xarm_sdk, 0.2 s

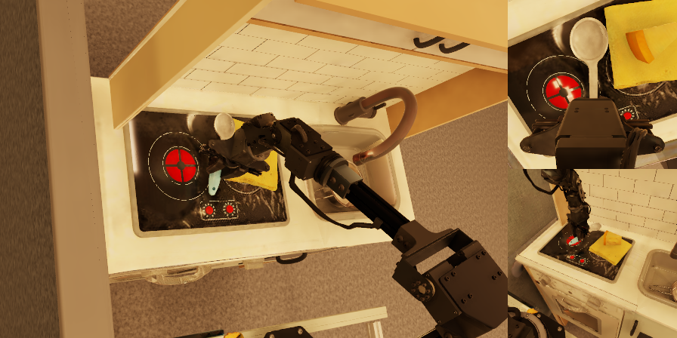R 319 85 53, -2 -1 -100, -34 -94 2, 18. Camera 137 504 700, 22 -58 -78, -13 -81 57
arm.set_servo_cartesian([319.5, 85.3, 52.6, 179.0, 1.0, -19.9])
arm.set_gripper_position(267)

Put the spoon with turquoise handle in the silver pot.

arm.set_servo_cartesian([320.6, 85.1, 56.6, 179.3, 0.2, -19.9])
arm.set_gripper_position(0)
